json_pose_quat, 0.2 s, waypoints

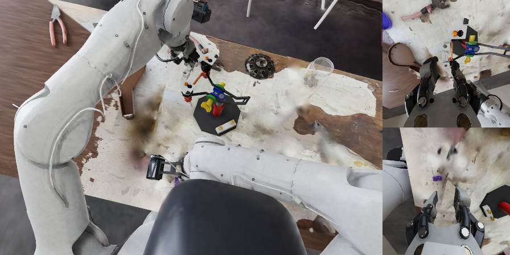R 260 80 103, -2 30 -95, 99 11 1, 39. L 568 129 266, 20 -15 -97, -38 -92 6, 29. Camera 159 27 868, 31 7 -95, 22 -98 0
{"right": {"position": [0.260, 0.080, 0.103], "rotation": [0.109, -0.659, -0.736, -0.106], "gripper": 0.039}, "left": {"position": [0.568, 0.129, 0.266], "rotation": [0.053, 0.973, -0.191, 0.116], "gripper": 0.029}}

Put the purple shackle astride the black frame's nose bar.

{"right": {"position": [0.249, 0.083, 0.095], "rotation": [0.106, -0.651, -0.746, -0.096]}, "left": {"rotation": [0.052, 0.974, -0.190, 0.115]}}
